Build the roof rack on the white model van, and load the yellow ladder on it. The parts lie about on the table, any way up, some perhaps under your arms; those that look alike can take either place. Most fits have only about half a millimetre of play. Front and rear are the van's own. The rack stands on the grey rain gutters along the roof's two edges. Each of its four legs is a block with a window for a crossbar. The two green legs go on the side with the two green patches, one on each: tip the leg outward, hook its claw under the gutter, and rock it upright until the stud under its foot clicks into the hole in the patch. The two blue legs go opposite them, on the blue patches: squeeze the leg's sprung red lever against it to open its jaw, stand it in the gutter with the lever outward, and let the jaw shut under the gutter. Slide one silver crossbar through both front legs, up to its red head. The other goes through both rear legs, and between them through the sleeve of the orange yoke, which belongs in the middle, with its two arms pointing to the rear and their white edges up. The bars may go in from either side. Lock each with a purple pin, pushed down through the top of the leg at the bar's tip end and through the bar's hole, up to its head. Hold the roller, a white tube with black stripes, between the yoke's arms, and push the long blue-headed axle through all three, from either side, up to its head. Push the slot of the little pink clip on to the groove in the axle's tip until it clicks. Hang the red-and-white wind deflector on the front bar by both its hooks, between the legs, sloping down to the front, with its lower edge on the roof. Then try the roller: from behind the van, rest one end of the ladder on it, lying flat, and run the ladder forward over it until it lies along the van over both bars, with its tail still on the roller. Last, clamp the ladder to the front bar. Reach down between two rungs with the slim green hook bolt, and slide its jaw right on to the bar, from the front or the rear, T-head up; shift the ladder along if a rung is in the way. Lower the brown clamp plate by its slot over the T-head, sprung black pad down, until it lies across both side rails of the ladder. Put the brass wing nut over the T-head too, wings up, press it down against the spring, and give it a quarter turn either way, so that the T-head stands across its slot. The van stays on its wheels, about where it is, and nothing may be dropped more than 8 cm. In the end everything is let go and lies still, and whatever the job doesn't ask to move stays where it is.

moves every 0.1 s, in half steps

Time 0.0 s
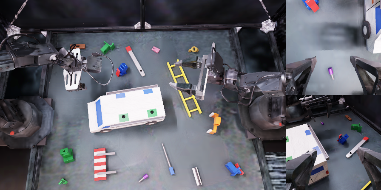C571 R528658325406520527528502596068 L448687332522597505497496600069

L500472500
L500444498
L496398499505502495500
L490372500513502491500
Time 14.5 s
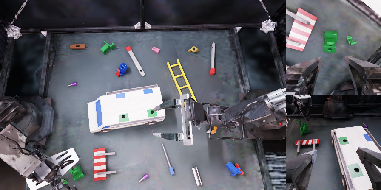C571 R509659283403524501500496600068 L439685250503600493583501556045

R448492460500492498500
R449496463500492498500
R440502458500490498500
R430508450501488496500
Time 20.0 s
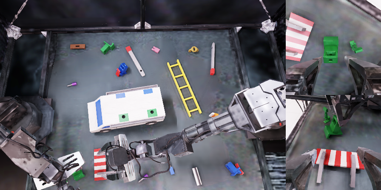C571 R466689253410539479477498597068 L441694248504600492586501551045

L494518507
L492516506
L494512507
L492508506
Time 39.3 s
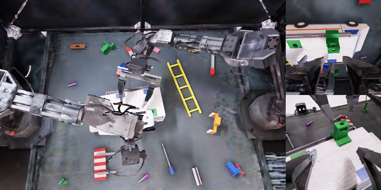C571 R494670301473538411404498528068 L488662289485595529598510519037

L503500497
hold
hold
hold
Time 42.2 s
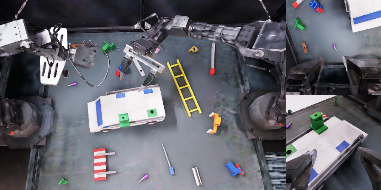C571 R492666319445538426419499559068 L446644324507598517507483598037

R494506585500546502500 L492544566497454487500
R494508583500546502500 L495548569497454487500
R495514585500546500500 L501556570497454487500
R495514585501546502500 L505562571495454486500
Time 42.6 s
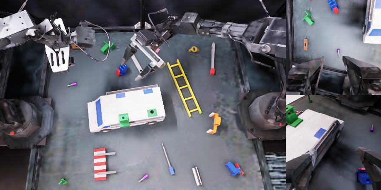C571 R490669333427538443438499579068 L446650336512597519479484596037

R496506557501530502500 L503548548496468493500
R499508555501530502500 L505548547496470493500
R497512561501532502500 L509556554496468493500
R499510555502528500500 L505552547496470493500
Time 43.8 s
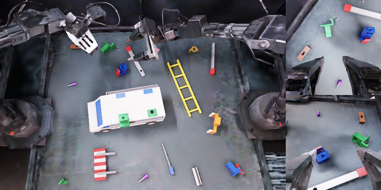C571 R488679361408537488486497599068 L454674362518596523431495573037

R503540554499528498500 L527558558499472489500
R504530542498522500500 L518542544500478492500
R505530536498518500500 L512538534501486494500
R506528534499516498500 L510538527501490496500
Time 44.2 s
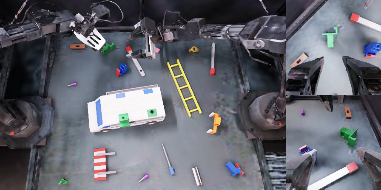C571 R487684367407536499498498600068 L458682368519595525424499565037

R505528530499516498500 L506538524499490498500
R506524526499514498500 L505532520499492498500
R505522522499510498500 L503526519500492498500
R504518516499508498500 L502522517500492498500
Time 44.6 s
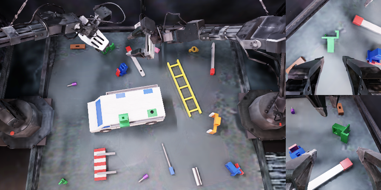C571 R487687371407537506506498600068 L459687370519595525422500563037

R504514516500506500500 L502518515500494498500
R503512513500506500500 L501516515
R503514511 L499514512500494498500
R503510513499506498500 L499514512500494498500
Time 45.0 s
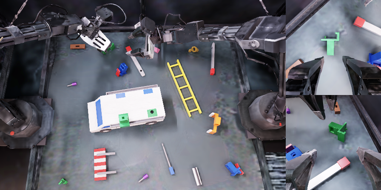C571 R487688373407537509509498600068 L460689371520595525421500562037

R503512511 L499512512500494498500
R501510511 L497512512
R500506508 L497508512
R500500508 L496506507
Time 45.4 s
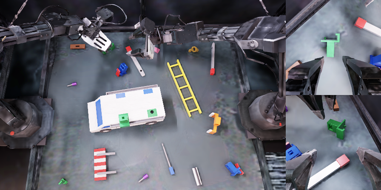C571 R488690373408538510510499600068 L461691372520595525421500561037

R500500508 L494504507
R500498508 L496502507
R500498508 L496502507
R500498508 L496502507
R501498506 L497502505
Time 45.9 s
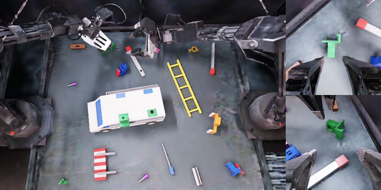C571 R488690374408538510510498599068 L460691372520595525420500560037

hold
hold
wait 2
L502516507502504500500
L505530512500508500500
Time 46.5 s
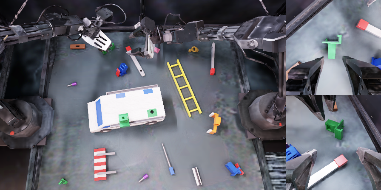C571 R488690374408538510510498599068 L461692373520595526420500561037

L507536514500510500500
L505528512500510500500
L506522508
L507518506
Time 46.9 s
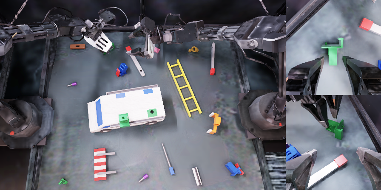C571 R488690374408538510510498599068 L461698375521595525423500564037

L507516506
L505512505
L503512503
L503510503
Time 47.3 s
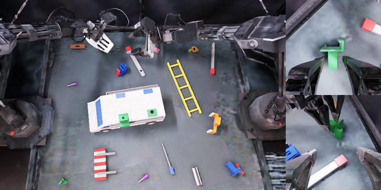C571 R488690374408538510510498599068 L462700376521595525423500564037

L503510503
L501510502
L502506500
hold
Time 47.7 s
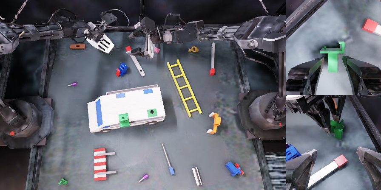C571 R488690374408538510510498599068 L462702376521595525423500564037

hold
hold
hold
hold
hold
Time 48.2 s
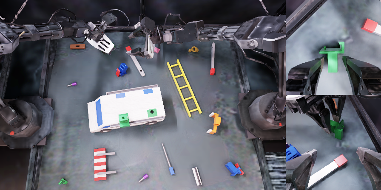C571 R488690374408538510510498599068 L462702376521595525424500565037

L500500500500500500462
L500500500500500500462
L500500500500500500477
L500500500500500500483
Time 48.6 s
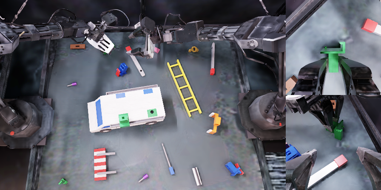C571 R488690374408538510510498599068 L462702376521595525424500565017

L499500498500500500483
L500500500500500500483
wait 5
R499474494504498499467
R501446488509496496467
R502430474519488488480
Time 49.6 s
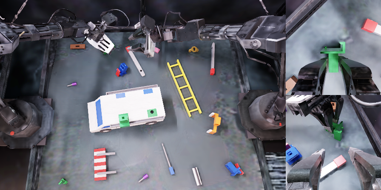C571 R488686374409540510509496599038 L462702376521595525424500565017

R504432460529482482500
R503446447534478478500
R506454444535476476500
R509458447535478476500
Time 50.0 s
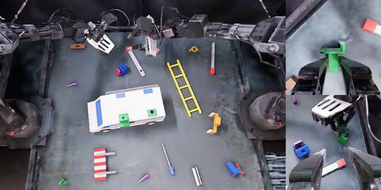C571 R489678368413549508497479598036 L462702376521595525424500565017

R511460447537476476500
R510460449537476476500
R510462449535478476500
R508460452537478476500
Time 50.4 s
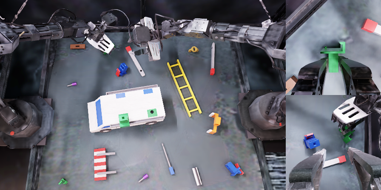C571 R491672358422562507478461590036 L462702376521595525424500565017

R507454454538476479500
R505448456538476479500 L500470498
R503446455538476479500 L503444497498498501490
R500450457538476480500 L512420484491490502490
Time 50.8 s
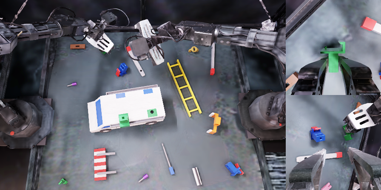C571 R493666351431571511460449576036 L462698375519596522423500564017

R500450459535478482500 L523408475485482502490
R501460471526484488500 L523426473485484501490
R502458467528482486500 L529432464481482502490
R501454461531480483500 L533432457476476504490
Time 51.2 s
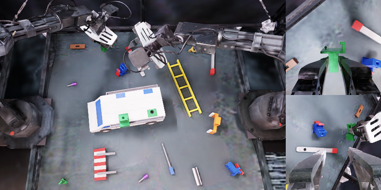C571 R495661346438577517446443562036 L465687371514598513415505553017

R501448453533478481500 L536430447472472505490
R500448451535476482500 L536434445469472507490
R503448453536478480500 L534438445469472509490
R503448455536478480500 L532444444467472508490
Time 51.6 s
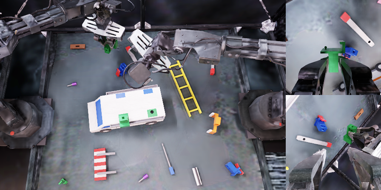C571 R496654338447581525430441541036 L470676362508600496407509535017

R503448453534478480500 L535444443467474508490
R501446453534478480500 L535442443467474508490
R503450453536476478500 L535442441467472508490
R503450453536476480500 L535442441467472508490
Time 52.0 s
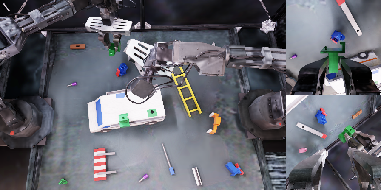C571 R497646331455582536418446520036 L476667353505597478401508515017

R502454451534476478500 L533442440467472508490
R501456453534476478500 L533440440465474508490
R501460455534476478500 L533442440465474508490
R501462453535476476500 L533440442467474508490
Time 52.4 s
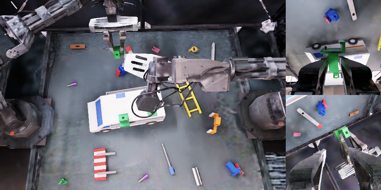C571 R499638324461579546410456498036 L481657343506591459400504495017

R501462453535476476500 L533440440467474508490
R501462455535476476500 L531440440467474508490
R500466457534478478500 L531444442468476506490
R499470461530480480500 L527448449472478505490
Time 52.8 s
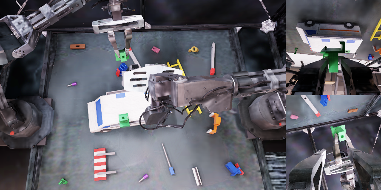C571 R500632317465575555406470481036 L486649336509584446402497479017

R499474469525484483500 L523458458476482504490
R495486480519488488500 L518470459481488503490
R490498491515490491500 L515478463485492502490
R490504498512492493500 L513484464489494503490
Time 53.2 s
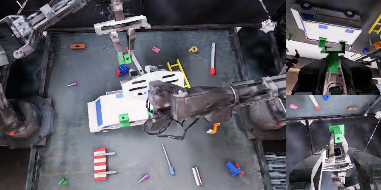C571 R500629314467572562406481472036 L490643330513577437405491469017

R490504500512492495500 L510488469489494503490
R491504496510492494500 L507490473491496502490
R491506496508492494500 L504492476493496502490
R491508494508494494500 L502490476493496502490
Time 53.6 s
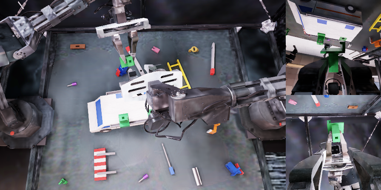C571 R499629315467570563406485469036 L492643327515574435407489466017

R491506494507494496500 L502488476493496502490
R491504494507494496500 L502486476494496501490
R491504494507494496500 L502486476494498501490
R494504492505494497500 L498484481
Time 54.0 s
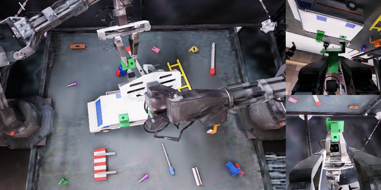C571 R499630315468569565406487468036 L493643325515572433407487464017

R493500494504494499500 L496484483
R496500493504496499500 L495486486
R496502493 L495486486
R497504495 L495486486
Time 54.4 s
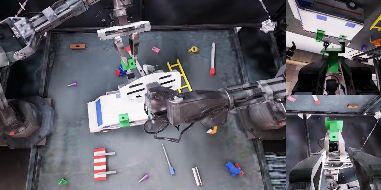C571 R498629314467568565407487466036 L493643325515572432408486464017

R497504497 L495486486
R498504500 L497488487
L498490493
L497496497
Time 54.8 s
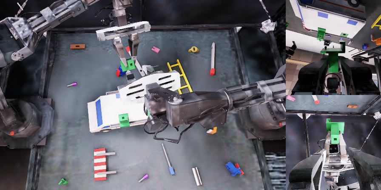C571 R498630314467568565407488466036 L492642324515572432407486465017

hold
hold
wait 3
R495512513500498502500
R488522524
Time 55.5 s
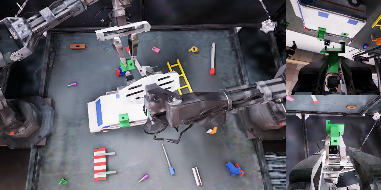C571 R497631314466568565408488464036 L492641323515572432407486465017

R487524530497500503500
R491522535
R495520530
R494518523
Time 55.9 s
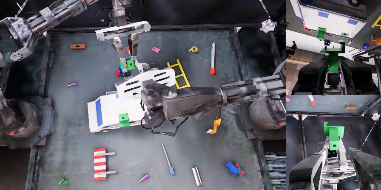C571 R495634318464568564408487463036 L492641323515572432407486465017

R495516521
R497518520
R497516520
R497518522
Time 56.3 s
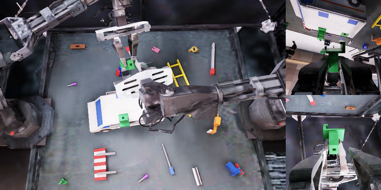C571 R494636320464568564408487463036 L492641323515572432407486465017

R498514518
R501510515
R503504511
R504504509
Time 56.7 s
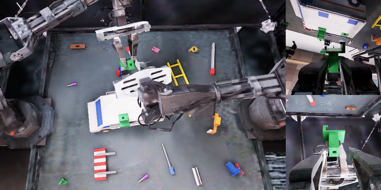C571 R494637321464568564408487463036 L492641323515572432407486465017

R503504511
R502502509
R501502504
hold
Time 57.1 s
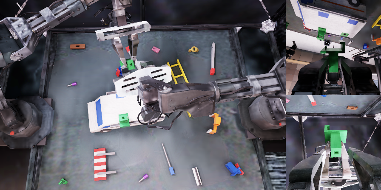C571 R494637322465568564408486465036 L492641323515572432407486465017

hold
R500500500500500500464
R500500500500500500464
R500500500500500500478
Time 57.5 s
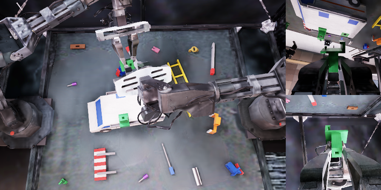C571 R494637322465568564407486465017 L492641323515572432407486465017

R500500500500500500483
R500500500500500500483
R498498500500500502483
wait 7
L502498499500500500514
L502500500500500500510
L500500500500500500507
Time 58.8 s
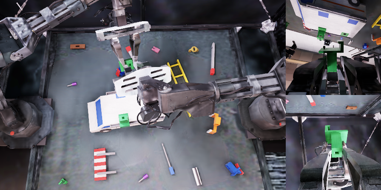C571 R494637322465568564408485465017 L492641323515572432407486465027

hold
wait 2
L499494506
L497490512
L493468529
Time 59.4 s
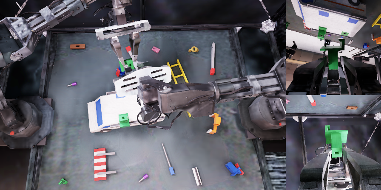C571 R494637322465568564407485465017 L492639324515572432407487465027

L490454549
L491472543
L494492525
L502506509
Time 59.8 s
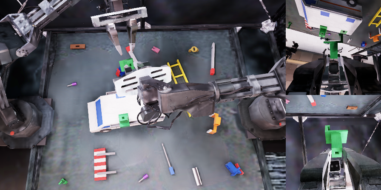C571 R494637322465568564407485465017 L491633329516572433407487465027

L503508505
L503508505
L503508505
L501504502
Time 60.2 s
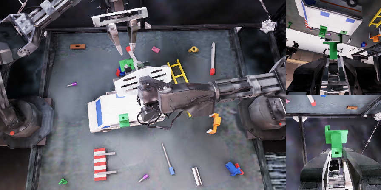C571 R494637322465568564407486465017 L491634329515572432407487465027

L501504502
hold
hold
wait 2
R511492482500506502490 L494474499505498497500
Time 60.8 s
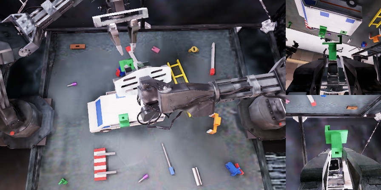C571 R494637322466568564407486466017 L491634330515572432407486465027

R519482465497514503490 L489448495507498496500
R521492456494526509490 L472432489519496488500
R516502450490532514490 L453424480531494481500
R509504465494524509490 L461444482527494484500
